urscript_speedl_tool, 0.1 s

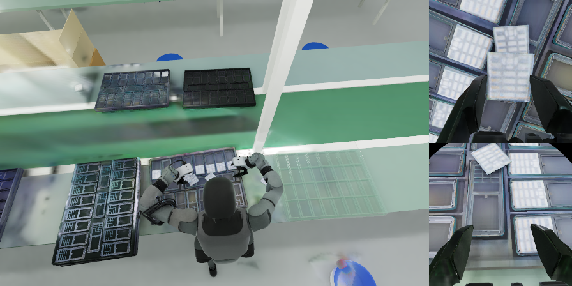R 81 1122 468, -70 71 -10, -13 1 99, 65. L -193 1105 411, 31 94 14, 45 -1 -89, 46. Camera 1161, -2 87 50, 100 3 0

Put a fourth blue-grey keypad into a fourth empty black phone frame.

speedl(in_tool([0.000, 0.000, 0.000, 0.00, 0.00, 0.00]), a=5) # right
rq_move(49) # right
speedl(in_tool([-0.221, -0.037, -0.066, -0.19, 0.00, 0.48]), a=5) # left
rq_move(126) # left
